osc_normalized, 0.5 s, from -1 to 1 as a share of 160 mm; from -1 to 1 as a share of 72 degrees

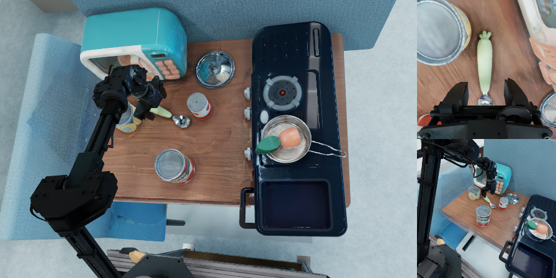R 406 65 54, 1 1 -100, 93 -37 0, 46. Camera 162 -243 747, 23 23 -94, 11 -97 -21

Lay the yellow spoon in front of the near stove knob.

[0.014, -0.001, -0.037, 0.000, 0.000, 0.000, -0.79]
